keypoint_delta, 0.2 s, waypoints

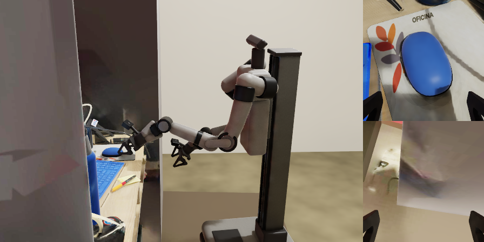R -42 1000 2092, -72 69 6, -14 -23 96, 89. L -268 776 1749, -78 57 26, 32 0 95, 83. Base. Camera 821, 0 34 94, 100 0 0

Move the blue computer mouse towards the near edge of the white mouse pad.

R500500500500500500500500500 L482521508500502496502502505 B500500500
